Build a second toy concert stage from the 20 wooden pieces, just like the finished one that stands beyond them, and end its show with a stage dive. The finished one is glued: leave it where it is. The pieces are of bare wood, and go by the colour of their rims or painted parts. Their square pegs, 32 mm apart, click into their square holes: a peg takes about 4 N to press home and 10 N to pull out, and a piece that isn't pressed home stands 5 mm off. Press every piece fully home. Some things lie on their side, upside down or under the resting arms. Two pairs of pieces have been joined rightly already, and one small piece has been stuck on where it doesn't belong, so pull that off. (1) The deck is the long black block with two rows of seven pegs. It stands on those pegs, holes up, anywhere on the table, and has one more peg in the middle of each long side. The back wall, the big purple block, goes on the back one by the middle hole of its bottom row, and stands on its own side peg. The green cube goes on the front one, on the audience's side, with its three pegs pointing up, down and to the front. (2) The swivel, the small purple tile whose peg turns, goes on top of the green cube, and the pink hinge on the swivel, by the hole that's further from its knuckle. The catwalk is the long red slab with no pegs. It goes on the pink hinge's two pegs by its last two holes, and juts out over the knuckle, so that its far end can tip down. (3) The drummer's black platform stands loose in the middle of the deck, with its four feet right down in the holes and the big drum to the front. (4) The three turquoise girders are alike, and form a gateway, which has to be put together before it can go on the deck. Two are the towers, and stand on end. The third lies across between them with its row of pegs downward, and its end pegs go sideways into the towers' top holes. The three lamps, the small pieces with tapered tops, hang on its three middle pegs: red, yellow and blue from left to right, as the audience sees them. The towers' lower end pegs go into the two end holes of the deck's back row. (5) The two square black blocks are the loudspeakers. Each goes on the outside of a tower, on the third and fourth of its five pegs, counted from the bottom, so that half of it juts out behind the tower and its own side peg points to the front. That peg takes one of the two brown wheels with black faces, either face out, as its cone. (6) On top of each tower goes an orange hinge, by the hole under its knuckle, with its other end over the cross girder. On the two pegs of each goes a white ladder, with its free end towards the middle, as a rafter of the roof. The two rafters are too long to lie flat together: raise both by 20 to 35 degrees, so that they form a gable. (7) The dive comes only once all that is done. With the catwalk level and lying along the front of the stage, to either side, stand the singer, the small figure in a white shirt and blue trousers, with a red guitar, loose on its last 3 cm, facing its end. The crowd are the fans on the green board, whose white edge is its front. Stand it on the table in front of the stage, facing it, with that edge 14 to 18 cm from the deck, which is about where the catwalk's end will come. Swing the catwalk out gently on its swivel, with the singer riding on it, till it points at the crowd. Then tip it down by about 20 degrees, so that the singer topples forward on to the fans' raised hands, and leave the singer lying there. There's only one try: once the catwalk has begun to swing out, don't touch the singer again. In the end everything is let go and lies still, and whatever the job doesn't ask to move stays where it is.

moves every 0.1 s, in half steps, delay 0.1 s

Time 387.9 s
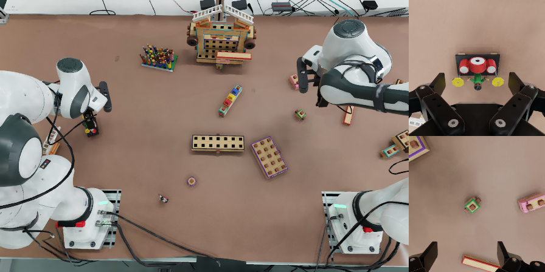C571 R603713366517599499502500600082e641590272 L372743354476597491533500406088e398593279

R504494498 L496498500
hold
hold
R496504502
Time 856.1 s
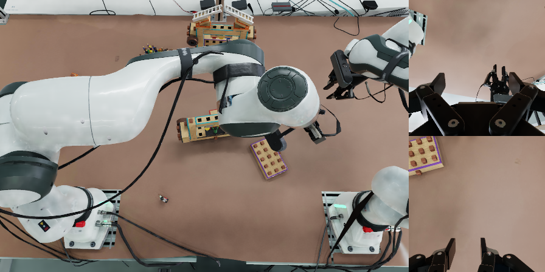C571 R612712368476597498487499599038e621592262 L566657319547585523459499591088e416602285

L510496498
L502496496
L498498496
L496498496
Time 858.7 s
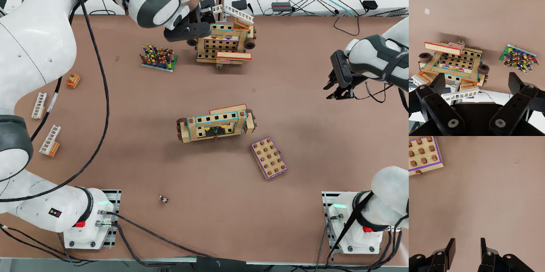C571 R612712368476597498487499599038e621592262 L478662399506596527402511482088e396595289

L224500530480390494500e448482460
L210498500478376490500e450482454
L286500486484404494500e464486462
L272498472484400492500e462488456
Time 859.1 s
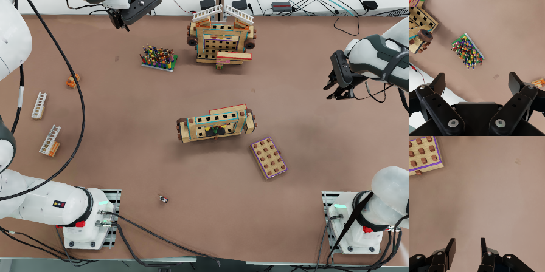C571 R612712368476597498487499599038e621592262 L434661406497599517429510430088e388593285

L280498450482394490500e464488452
L277498432480388488500e464490450
L295496428482398488500e468490450
L343498431486416490500e476492456
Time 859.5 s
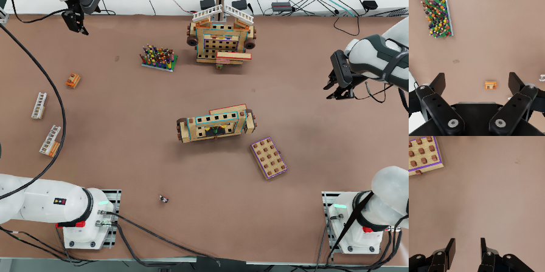C571 R612712368476597498487499599038e621592262 L394660400498600504480504402088e382591278

L404500445490442494500e486496466
L460504464494464498500e494498480
L494506478496480500500
L506506488496488502500
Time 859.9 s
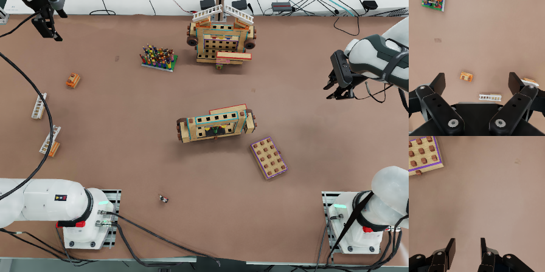C571 R612712368476597498487499599038e621592262 L381659395501600501501501400088e380591274

L506506490496490502500
L506504492496492502500
L506504492496492502500
L504504494498494502500
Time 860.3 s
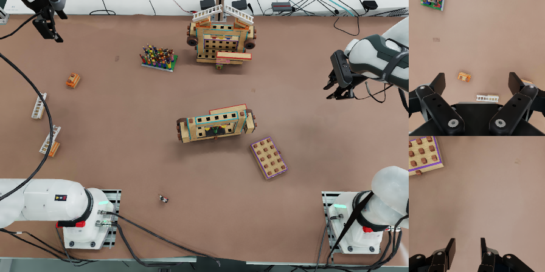C571 R612712368476597498487499599038e621592262 L382659394501600500504500400088e380591274

L502502496
hold
L494500500
L492500500
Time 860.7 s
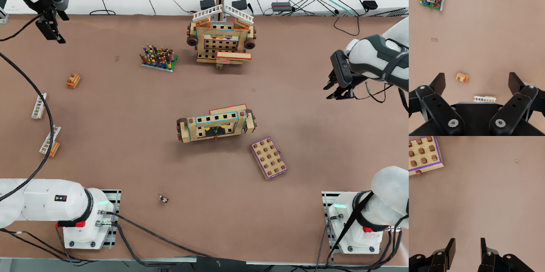C571 R612712368476597498487499599038e621592262 L383660394501600500505500400088e380591274

L492500500
L494500500
L496500500
hold
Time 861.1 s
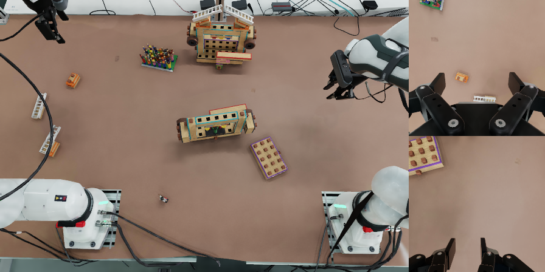C571 R612712368476597498487499599038e621592262 L382660394501600500506500400088e380591274

hold
L496500500
L496500500
hold
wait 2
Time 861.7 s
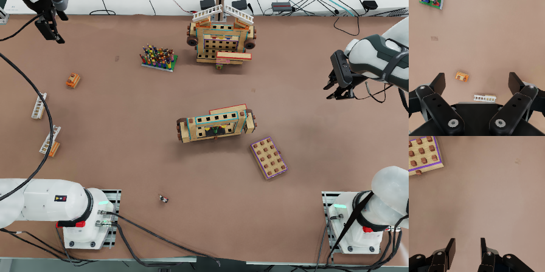C571 R612712368476597498487499599038e621592262 L382660394500600500505500400088e380591274

hold
L526514496496506500500
L552530490494512500500
L592552485488524498500
L622570481482534496500
L642584481478544492500
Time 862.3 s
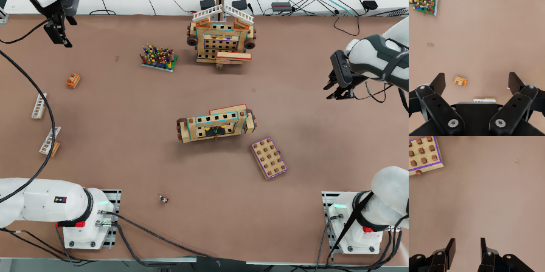C571 R612712368476597498487499599038e621592262 L392665390499600496497496400088e381591275

L652592483474550490500
L658594485470554484500
L662594485466558478500
L662590489464560474500
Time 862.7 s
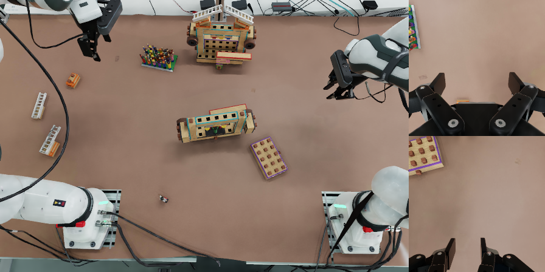C571 R612712368476597498487499599038e621592262 L411677386498599485475485404088e384592281

L664584493464560470500
L666582497464560468500
L670582497462562464500
L672582497462560460500
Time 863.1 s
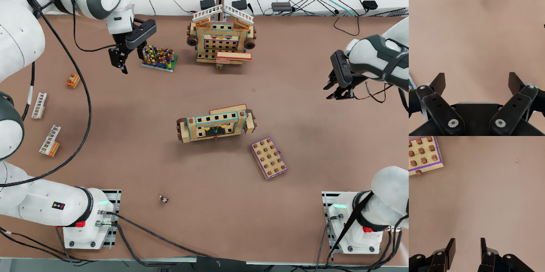C571 R612712368476597498487499599038e621592262 L436693380500595468442474423088e390598296

L674582497462560458500
L674582497462556456500
L674580495462554454500
L676580495464550452500
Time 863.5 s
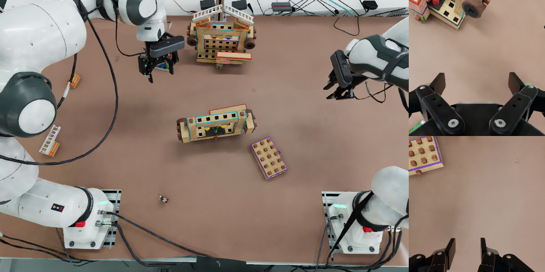C571 R612712368476597498487499599038e621592262 L456704376501589454420473446088e397607310

L676580495464546450500
L676580495466542450500
L674580497466538452500
L660592497468532454500
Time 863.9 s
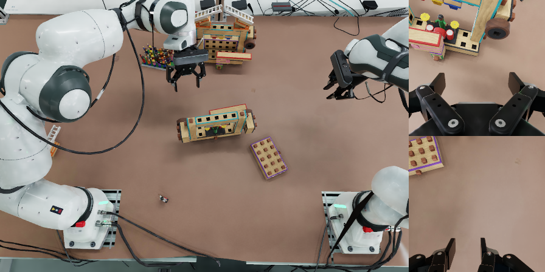C571 R612712368476597498487499599038e621592262 L479718372502581441406483472088e407624324

L648604499472526458500
L606612505478514466500
L568612509484506474500
L534594512488500480500
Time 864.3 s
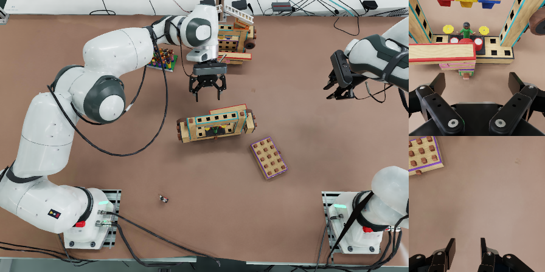C571 R612712368476597498487499599038e621592262 L499738367503574432401493488088e419647332

L518574518492498482500
L514540522494496484500
L514514524496496486500
L512500524498496486500
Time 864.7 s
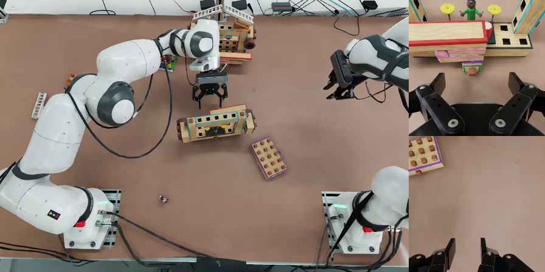C571 R612712368476597498487499599038e621592262 L500748367504572431401494488088e421656334

L512494522498496486500
L512496518498498488500
L510496518496498488500
L510496514496496488500
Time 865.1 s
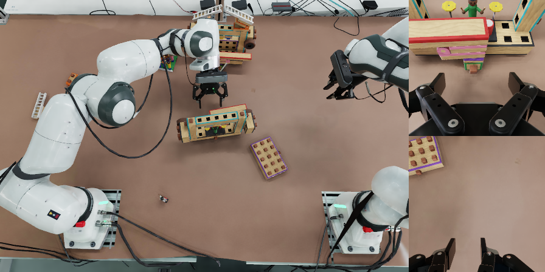C571 R612712368476597498487499599038e621592262 L500747368505572431401496488088e421657334

L508498508494496490500
L506500502494496494500
L506500498496498496500
L506498496
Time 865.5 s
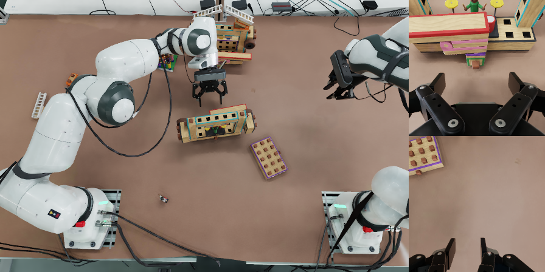C571 R612712368476597498487499599038e621592262 L500747370509571431401500487088e420658335

L504496494
L502494496
L498496496
L498498498
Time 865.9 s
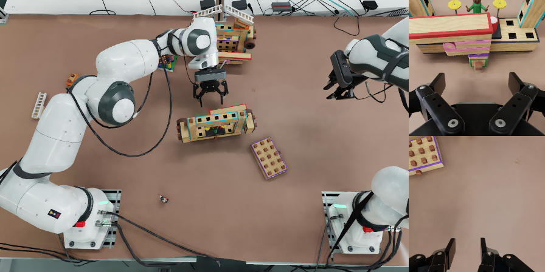C571 R612712368476597498487499599038e621592262 L501747370510571430401501487088e420659335

hold
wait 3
L496500502
R482506480502498494540 L496500502
R464512462504496490540 L496500502
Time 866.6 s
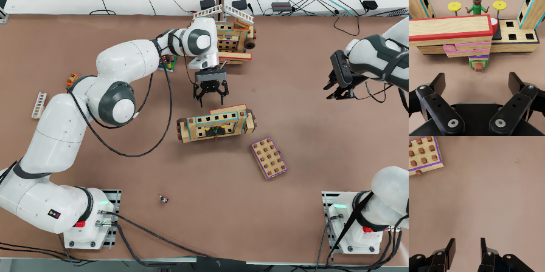C571 R612712368476597498487499599038e621592261 L502747370510570430401501487088e420659335

R433522427508492478540
R413528399514490466537
R403530375520488452523
R405526365526488442510
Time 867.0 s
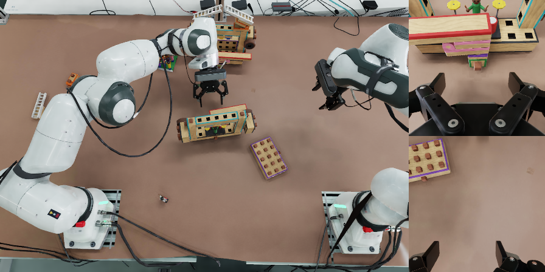C571 R599716360483598496481500598083e618593256 L501747370509571430401501487088e420659335

R417524365531486436500
R429522373533486432500
R437522383531484432500
R437522389527486434500
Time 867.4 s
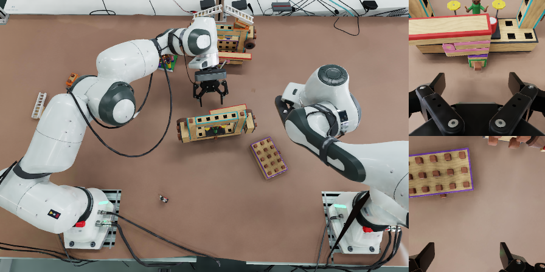C571 R579722339511599506470498595089e610602235 L501747370509571430401500487088e420659335

R433522399520488440500
R425522407518488446500
R441538436514492456500
R460554462510496466500
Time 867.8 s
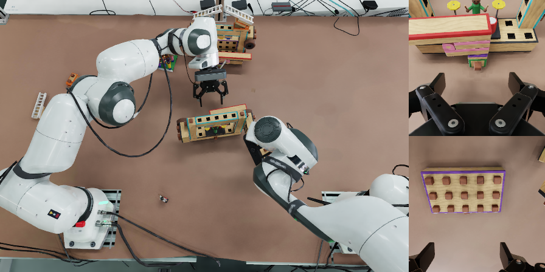C571 R566728319538591517461499592089e604611222 L501747370509571430401500487088e420659335

R494558498508500476500
R520554520506504484500
R526532526506504490500
R520514524506504496500
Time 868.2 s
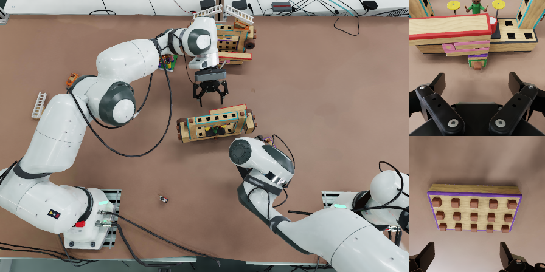C571 R562737314547586519459503591089e596617222 L501747370509571430401500487088e420659335

R510504518506502498500
R506500514506500498500
R506500512506500498500
R506500512506500498500
R506500512506500498500
R506502512506500498500
